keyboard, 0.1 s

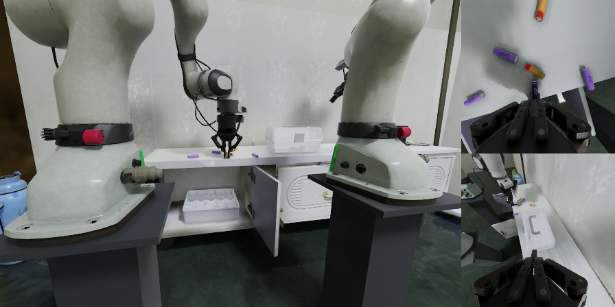R 504 -90 945, -61 79 8, 12 0 99, 0. L -15 156 777, 0 100 0, 99 0 -10, 13. Camera 498, 0 19 98, 100 0 0

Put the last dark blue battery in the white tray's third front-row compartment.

R> x1 L> r13 s3 e1 j1 x13
